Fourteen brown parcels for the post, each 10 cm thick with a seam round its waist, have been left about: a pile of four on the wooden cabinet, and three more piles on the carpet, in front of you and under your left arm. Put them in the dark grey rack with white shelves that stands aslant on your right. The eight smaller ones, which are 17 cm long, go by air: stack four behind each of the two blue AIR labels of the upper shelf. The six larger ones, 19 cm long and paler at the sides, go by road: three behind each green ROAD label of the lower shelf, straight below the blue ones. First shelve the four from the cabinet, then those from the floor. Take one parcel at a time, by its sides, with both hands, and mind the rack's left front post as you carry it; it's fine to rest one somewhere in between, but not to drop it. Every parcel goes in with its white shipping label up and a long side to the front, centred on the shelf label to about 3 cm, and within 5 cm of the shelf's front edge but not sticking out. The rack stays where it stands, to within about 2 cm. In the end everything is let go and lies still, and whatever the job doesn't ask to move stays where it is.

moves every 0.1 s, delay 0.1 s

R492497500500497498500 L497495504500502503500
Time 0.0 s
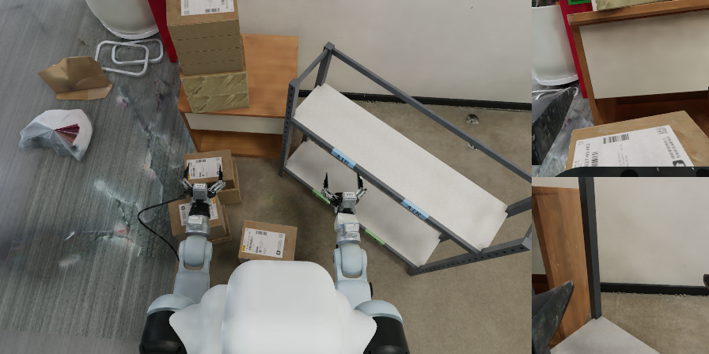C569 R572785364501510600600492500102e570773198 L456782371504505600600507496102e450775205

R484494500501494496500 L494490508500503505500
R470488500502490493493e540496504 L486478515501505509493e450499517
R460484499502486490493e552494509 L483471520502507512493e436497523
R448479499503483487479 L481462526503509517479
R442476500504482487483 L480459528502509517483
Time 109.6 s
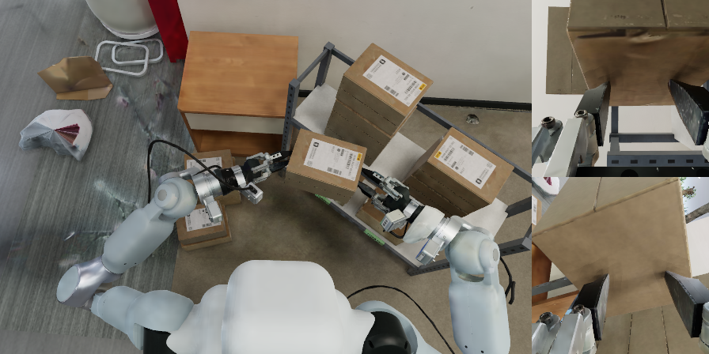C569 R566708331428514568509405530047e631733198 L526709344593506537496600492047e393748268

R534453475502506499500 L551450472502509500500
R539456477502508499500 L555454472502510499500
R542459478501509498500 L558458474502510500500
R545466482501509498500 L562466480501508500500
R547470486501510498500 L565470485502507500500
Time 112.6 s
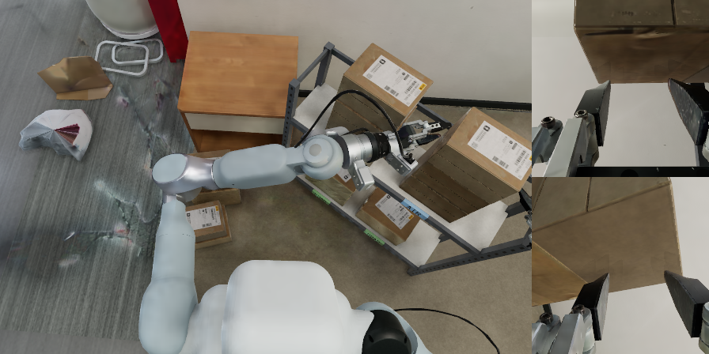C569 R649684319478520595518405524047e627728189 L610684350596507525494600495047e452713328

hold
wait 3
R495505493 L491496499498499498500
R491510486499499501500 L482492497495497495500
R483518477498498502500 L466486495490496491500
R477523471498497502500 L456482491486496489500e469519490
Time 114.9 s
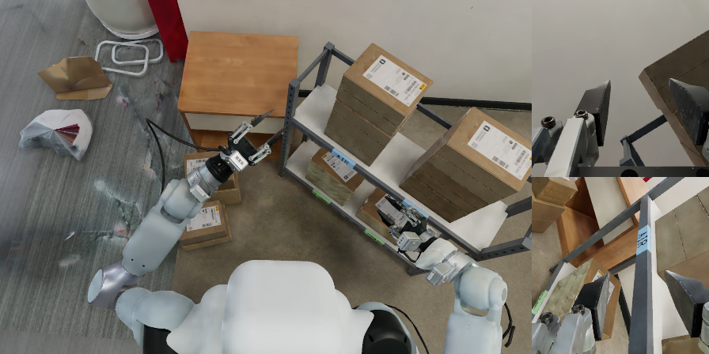C569 R584742324445535576527422556047e612736179 L513682355576460551565550443047e403762260

R446536524499495503500 L462562502499490499500
R446535519499496502500 L465564498499490502500
R448535516499497501500 L467565497499490504500
R447532512501496501500 L468565494499489505500
R448532510501496500500 L468566492498489507500
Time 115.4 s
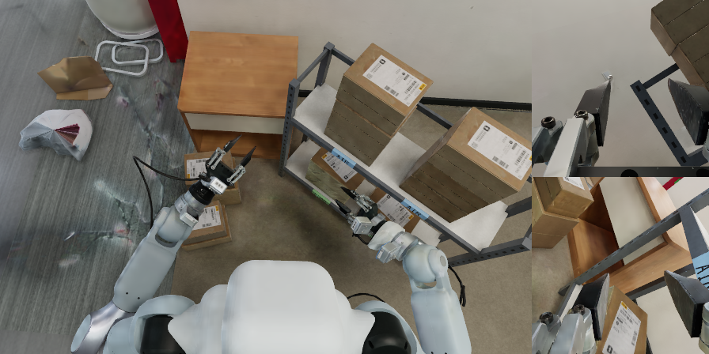C569 R559761336440535572525422558047e620742192 L495711354566459563573552457047e400760229

R451532507501496499500 L468565488497490509500
R452531504502496498500 L466564487498489510500
R453531501503496498500 L465564485498489512500e512486455
R453531499503495498500 L465564483497489513500
R454531496503495497500 L463561481496489514500
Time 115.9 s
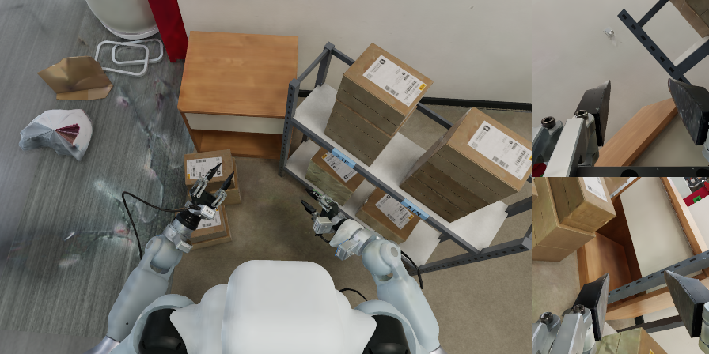C569 R535777339437534570517418555047e618753202 L478742347560471574569566470047e402753206

R455531495504495497500 L463561480496490514500
R456531493505495498500 L463559479496490515500
R457531491505494498500 L462560477496489515500e508480473
R459532488505493498500e486514508 L461557475496490516500e504478477
R460532487506493499500e487512509 L462560473495491517500
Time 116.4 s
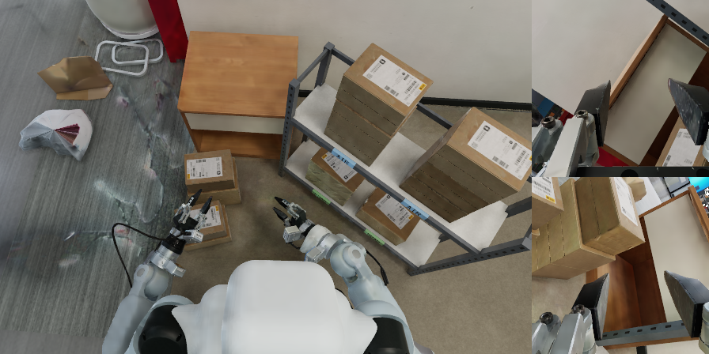C569 R512791337432531567507412548047e608764207 L460770337551489585552583479047e408745189

R461534486507493499500 L460557473495490517500
R461535484507492498500 L459557472495490516500e507486484
R463535483507492498500 L459554471496490516500e503487488
R464534483508492499500 L461556469496491517500
R466534482507492499500 L463555468496491516500
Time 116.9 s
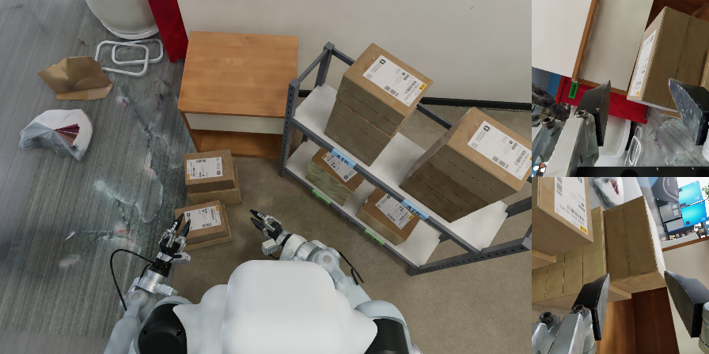C569 R492806330424522561499406534047e601770211 L440797324537507593527595482047e412738181

R468533483507492499500 L463552469496491516500
R474528485506493499500 L469544474497493513500
R479524487504494499500 L475537478497494510500
R486517491503496499500 L482527484498495507500
R490512494502497499500 L488519488499497505500
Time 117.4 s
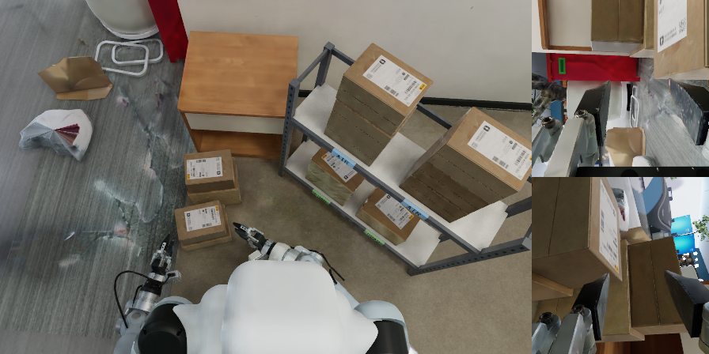C569 R478819323417517554495403522047e595775217 L424818312522517596506598481047e418739178

R495507497 L494510494499498503500
R498503499 L498505497
L501502499
L501502499
L501502498
L501501499
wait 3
R498506506 L499506505
R497512511 L497512510
